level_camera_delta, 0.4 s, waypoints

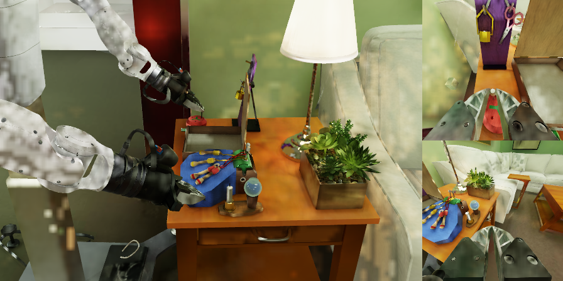R -28 530 696, 78 53 33, 39 0 -92, 7. L -37 616 1348, 79 61 -3, -3 0 -100, 11. Camera 681, 0 49 87, 100 0 0

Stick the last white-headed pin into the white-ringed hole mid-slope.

R500500500 L500480499500500500490
